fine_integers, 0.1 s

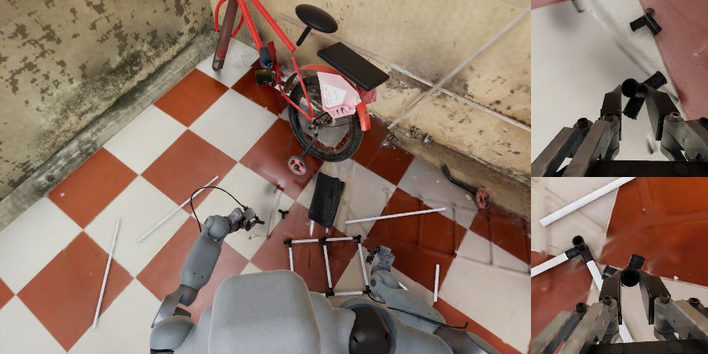R 265 -505 100, 51 -28 -81, -47 -88 1, 17. L 485 12 101, 31 -53 -79, -87 -50 0, 21. Camera 38 -12 1492, 43 -3 -90, -11 -99 -2
26529,-50537,10006,27678,-6845,8818,1739,48503,1244,10093,23413,-13499,8022,2145

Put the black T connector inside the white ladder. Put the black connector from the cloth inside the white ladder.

25371,-44107,10006,28312,-5632,8971,0,43161,-3502,10311,22100,-15029,7581,0
